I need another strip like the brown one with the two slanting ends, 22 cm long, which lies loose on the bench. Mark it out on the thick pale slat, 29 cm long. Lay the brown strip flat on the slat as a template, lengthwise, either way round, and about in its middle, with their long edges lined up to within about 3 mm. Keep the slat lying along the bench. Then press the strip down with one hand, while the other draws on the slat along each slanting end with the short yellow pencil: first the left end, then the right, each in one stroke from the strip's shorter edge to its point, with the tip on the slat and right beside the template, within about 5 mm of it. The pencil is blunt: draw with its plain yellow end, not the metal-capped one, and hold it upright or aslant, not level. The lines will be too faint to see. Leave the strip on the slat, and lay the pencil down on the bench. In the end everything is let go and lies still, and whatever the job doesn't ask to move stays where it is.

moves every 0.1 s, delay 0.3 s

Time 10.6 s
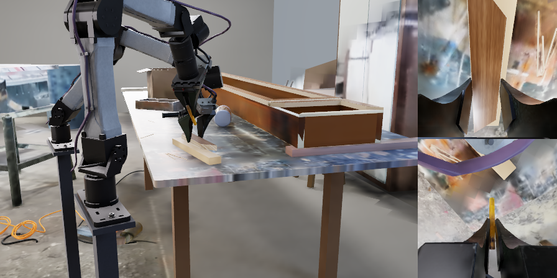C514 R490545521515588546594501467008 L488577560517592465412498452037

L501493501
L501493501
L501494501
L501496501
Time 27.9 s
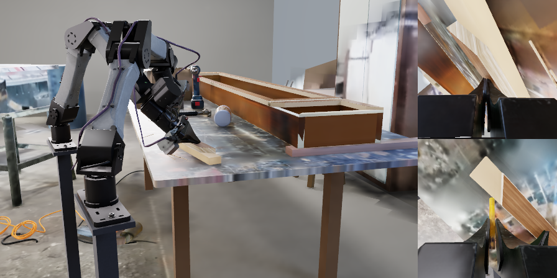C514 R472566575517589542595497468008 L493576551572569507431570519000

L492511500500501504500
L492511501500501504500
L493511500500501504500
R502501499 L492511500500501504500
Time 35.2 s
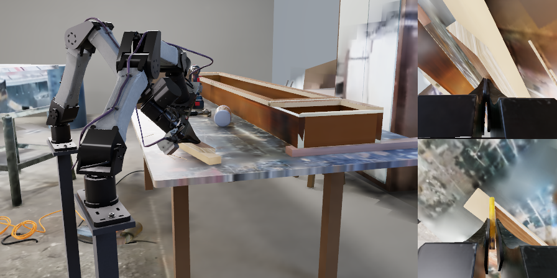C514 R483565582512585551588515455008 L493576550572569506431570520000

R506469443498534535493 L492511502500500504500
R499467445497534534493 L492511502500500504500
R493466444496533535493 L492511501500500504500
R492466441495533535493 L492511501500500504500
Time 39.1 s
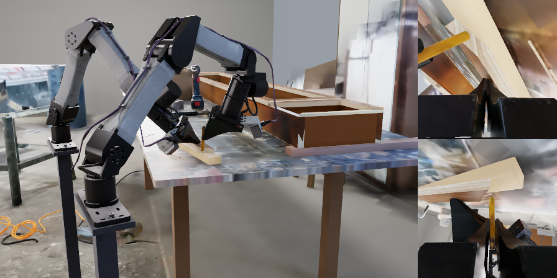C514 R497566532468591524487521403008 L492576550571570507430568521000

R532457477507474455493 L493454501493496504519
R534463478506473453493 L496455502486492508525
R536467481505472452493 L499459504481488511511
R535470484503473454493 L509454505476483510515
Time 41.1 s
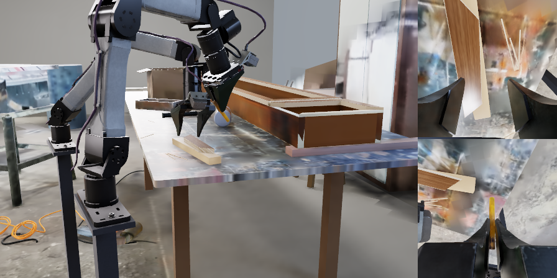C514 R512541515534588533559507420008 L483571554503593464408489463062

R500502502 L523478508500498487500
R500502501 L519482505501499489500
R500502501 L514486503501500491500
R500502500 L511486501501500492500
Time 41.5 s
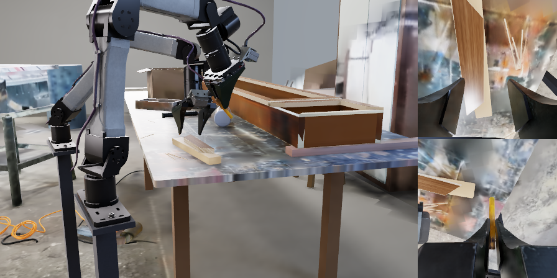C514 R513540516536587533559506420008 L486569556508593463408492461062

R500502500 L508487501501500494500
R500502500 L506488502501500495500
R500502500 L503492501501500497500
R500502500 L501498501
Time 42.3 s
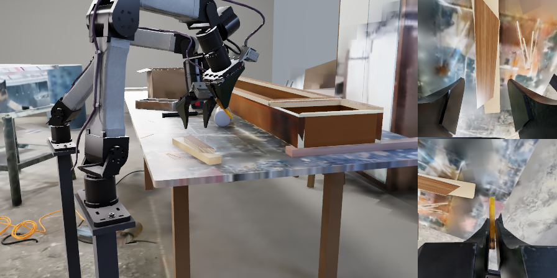C514 R513540516536587533559506420008 L489565556515592464408499461062

L498502500
L499502500
L499502500
L499502500
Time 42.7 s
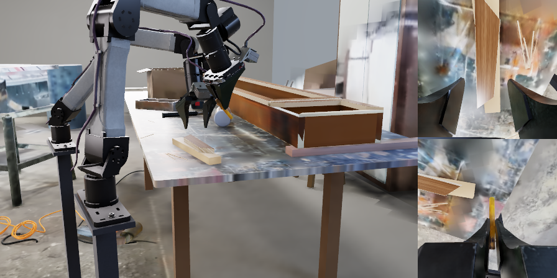C514 R513541516536587533559506420008 L489565556515592464408500461062

L499502500
L503505499499500499500
L507508499498501497500
L505519501498500497500
L501530504
L498532504498500500500
L501526503
L502517500498501498500
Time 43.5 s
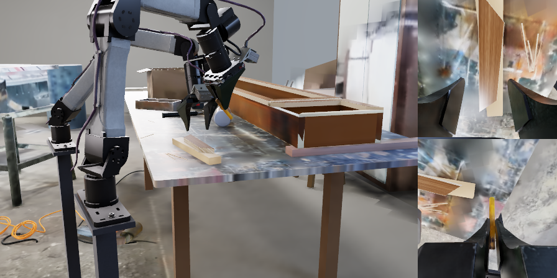C514 R513541516536587533559506420008 L489571557514592464408499460062

L500513499
L500507498
L499505499
L498502499
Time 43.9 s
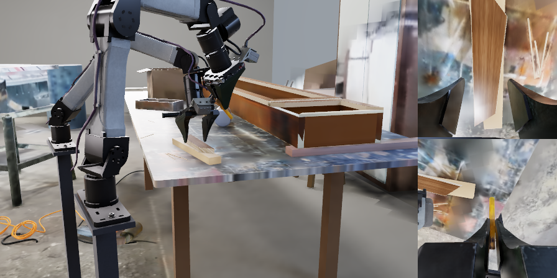C514 R513541516536587533559506420008 L489577558515592465408499460062

L498501499
L497501499
L497501499
L498500499
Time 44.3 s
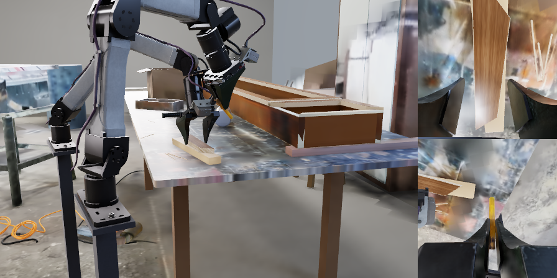C514 R513541516536587533559506420008 L489578558516592464408500460062

L499499498
L500498498
L500498498
hold
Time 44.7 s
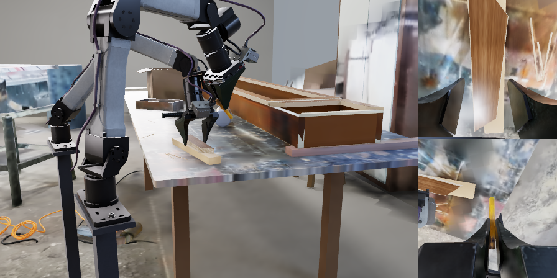C514 R513541516536587533559506420008 L489578558515592464408500461062

hold
hold
hold
L500501500500500501460
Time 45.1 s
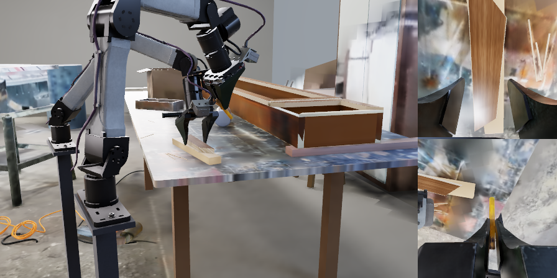C514 R513541516536587533559506420008 L489578557515592463408500461062

L500501500500500501460
L500500500500500501460
L501500500500500501464
L501500500500500500464
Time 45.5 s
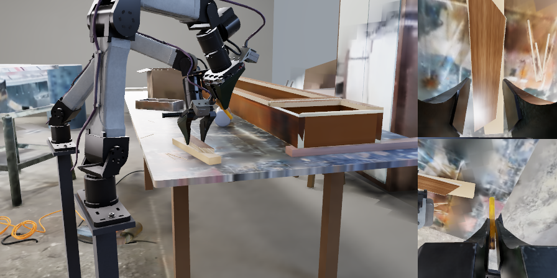C514 R513541516536587533559506420008 L489578557515591463408499461036

L501501500500500501464
L499497500
L499491500
L500485502500498502490
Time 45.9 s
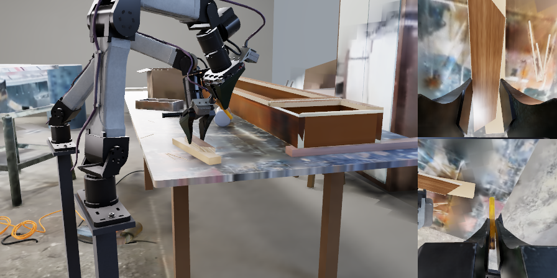C514 R513541516536587533559506420008 L490577557517591463408501461037

L500482505500496503490
L503484507500493504490
L504488508500492505490
L498503505501492507490
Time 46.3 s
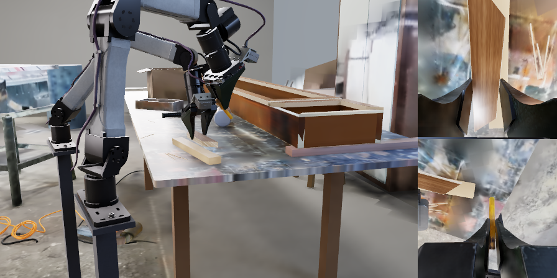C514 R513541516536587533559506420008 L493569558521590462408504460037

L491518503501493509490
L484530500501495510490
L483535498502496510490
L484534497502497508490
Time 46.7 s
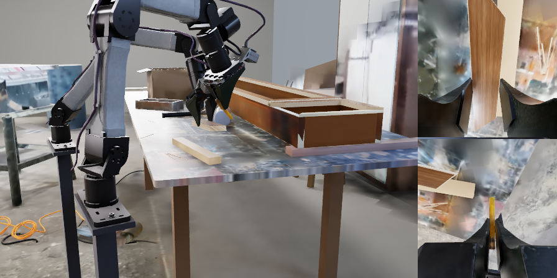C514 R513541516536587533559506420008 L496563559524589462411506455037

L491526496501498503490
L496519497
L498512496
L502504496501498497490
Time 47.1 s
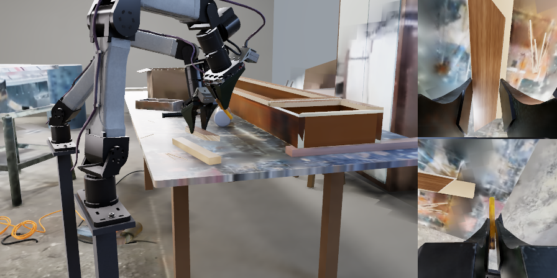C514 R513541516536587533559506420008 L490571559517591463411498454037

L502501496501498497490
L502498496501498498490
L501497496
L500497496
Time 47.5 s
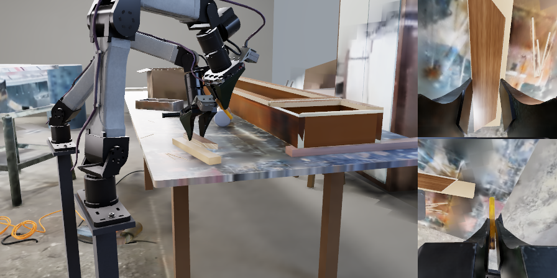C514 R513541516536587533559506420008 L490575559516592463412497454037

L500497496
L500497497
L500497497
L500498500
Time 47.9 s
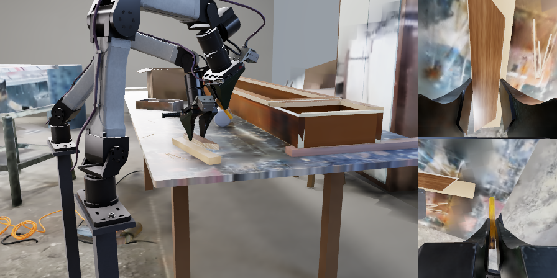C514 R513541516536587533559506420008 L490575559517591463412497452037

hold
L500501503
L500501502
hold
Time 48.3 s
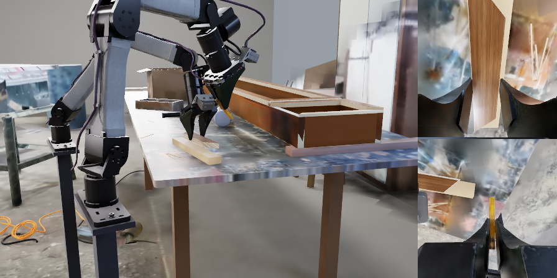C514 R513541516536587533559506420008 L490574558518591464412498452037

hold
hold
L496502498
L493504496
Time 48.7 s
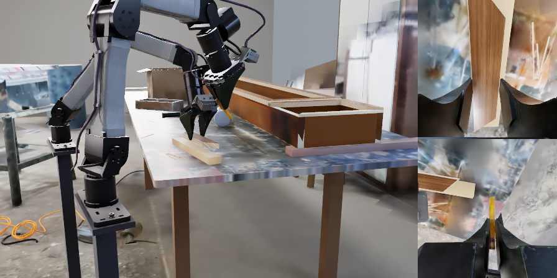C514 R513541516536587533559506420008 L490574558518592464412499452037

L490505494
L491503492501501499490
L496501493
L501499495
L503500498
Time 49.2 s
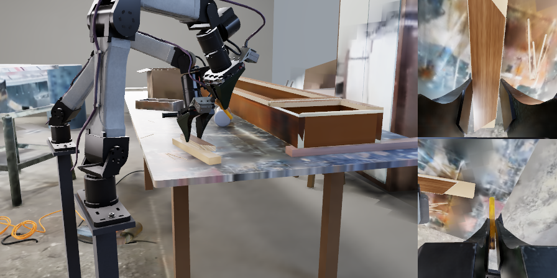C514 R513541516536587533559506420008 L486577558516592465412497452037

L502501500
L501502499
L500503499
L500504499
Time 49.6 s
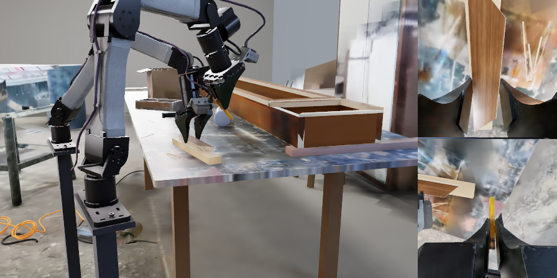C514 R513541516536587533559506420008 L486577557518592465412499453037

L500505499
L501505499
L501505499
L501504499
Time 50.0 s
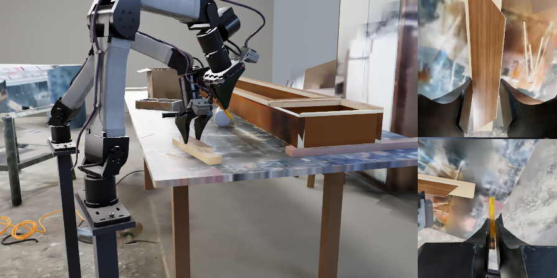C514 R513541516536587533559506420008 L486577557518592465412499453037

L500504499
L499504499
L499504499
L499504500
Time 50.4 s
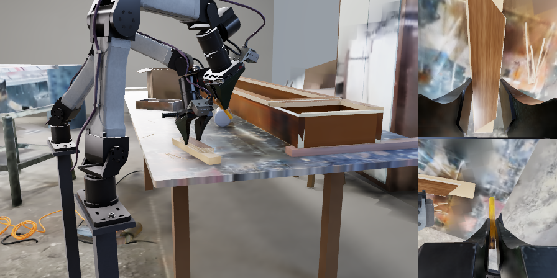C514 R513541516536587533559506420008 L487578557518592465412500453037

L499503500
L498503499
L499503500
L499503500
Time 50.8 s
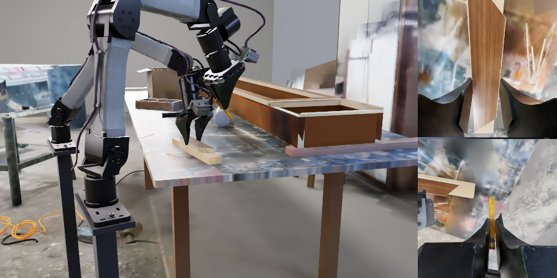C514 R513541516536587533559506420008 L487578557519592465412500453037

L498503500
L498503500
L499503500
L499503500
L499502500500500501526
L499502500500500501526
L499502500500500501523
L499502500
L499502500
L499502500
L499502500
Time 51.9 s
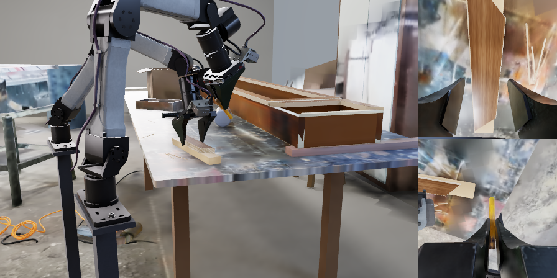C514 R513541516536587533559506420008 L487578557519592465412500453061

L499497500500500500500
L499492500500500499500
L500482500499500496500
L501472499499500494500
L501464499498500492500
L503457499498500490500
L508463504507502485460
L513472509516504482460
L514479509525508478460
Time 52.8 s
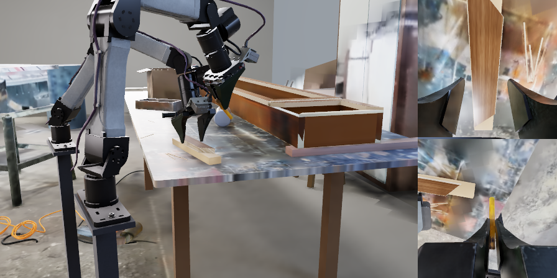C514 R513541516536587533559506420008 L487573557522591465412503453061

L518479507532512473477
R501500507501499500493 L519474506535514470487
R501500513501498499493 L522468505537515467500
R503502528502496499493 L524464506537515465500
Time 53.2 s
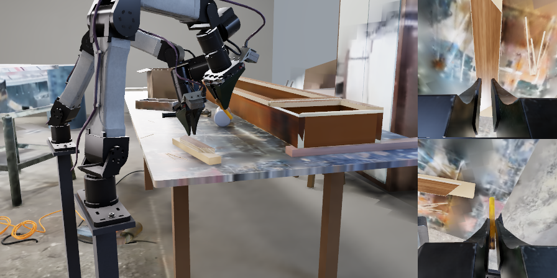C514 R513541516536587533559506420008 L486572557530593480410521461000

R502504542502494498493 L524463506537514465500
R501506556503492498493 L521467505534513468500
R501506562503491498493 L518469503530512471500
R496506565504490497493 L514479503523509479500
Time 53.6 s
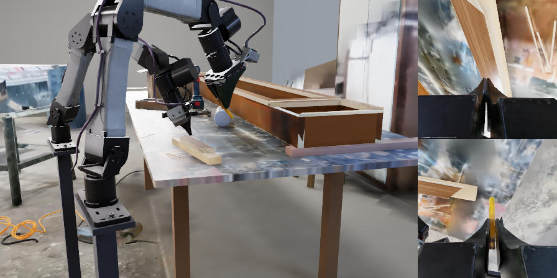C514 R514541524535587535563506422008 L485571556551586506414551496000

R490506566505489497493 L511487502518506485500
R477508563504487497493 L513487502511503488500
R469509563504486498493 L512491502507501491500
R458511558503485498493 L511492503505500493500
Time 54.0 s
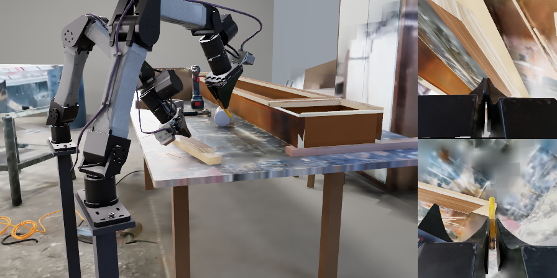C514 R511544544531586540571507430008 L485572557562576518422559518000

R450512553503485499493 L509493503504500495500
R444514547502485499493 L508495503504500496500
R443514546502485499493 L507496502503500496500
R447513544502486499493 L507496502503500496500
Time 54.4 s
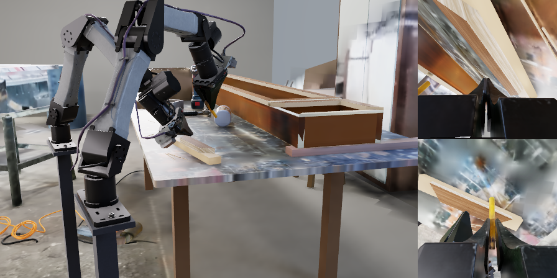C514 R496549560524586545582507443008 L487571557565574519424562520000

R451513542502487499493 L507496502503500496500
R460511534502489500493 L506497502503500497500
R466510527501491500493 L503499502
R477508519501494500493 L502500501
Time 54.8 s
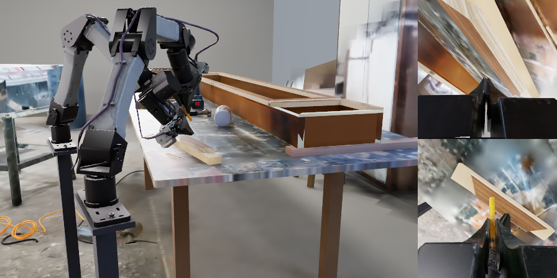C514 R478553574516586549590507457008 L488570557566572520425563521000

R484507513500495500493
R491507506499497500493
R495506503
R496506500
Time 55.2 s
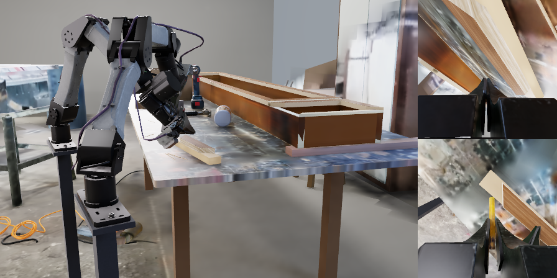C514 R471554580513585551593508463008 L489570557567571521426564522000

R496506500
R496506500
R496505500
R497504500
R499502500
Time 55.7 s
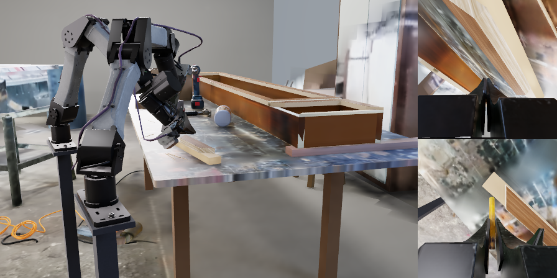C514 R471554580513585551593508463008 L489570557567571522426564522000

hold
hold
hold
R502503499 L499505500500500502500
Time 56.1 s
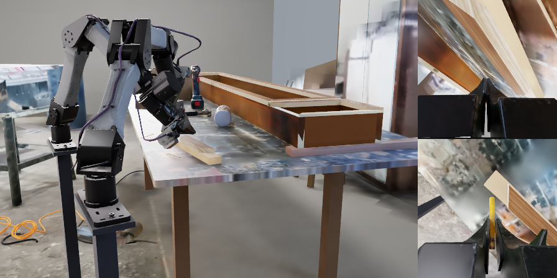C514 R470555580513585550593508464008 L489570557567571522426563522000

R502507498498500500493 L499510499
R503515495496500500493 L498513499501500503500
R504522493494500500493 L498514498501500504500
R504526491493501501493 L499511498501500503500
R505527488493501501493 L500509497
R506525486493501501493 L498508497500501503500
R506522487493501501493 L496508497499501504500
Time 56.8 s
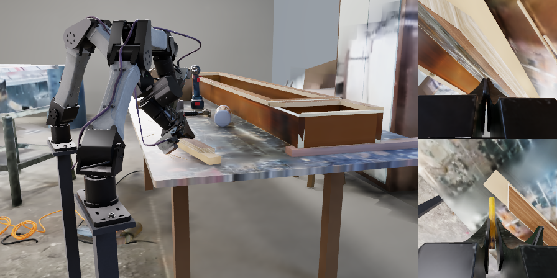C514 R470558580512586549593507464008 L488575558564573523424560524000

R507515490495502500493 L494510497499501505500
R508514489496502500493 L492514497499502507500
R508514488495502501493 L492514497499502507500
R508514488496502501493 L492514497499502507500
